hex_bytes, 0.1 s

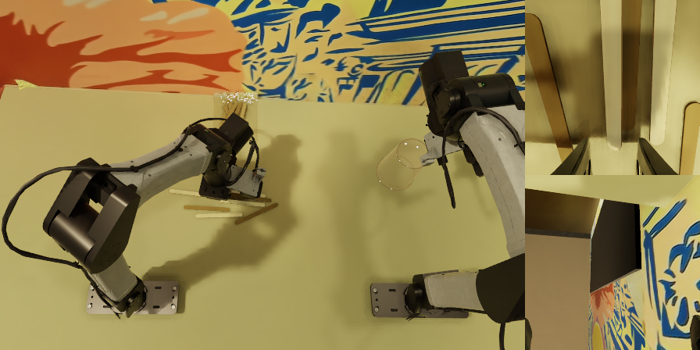R 405 632 281, 77 62 12, -16 1 99, 98. L -126 860 259, -1 100 -1, -18 -1 -98, 31. Camera 880, -3 95 32, 100 3 0

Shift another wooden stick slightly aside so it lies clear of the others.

80080080080080080000F800802808807803800AF1
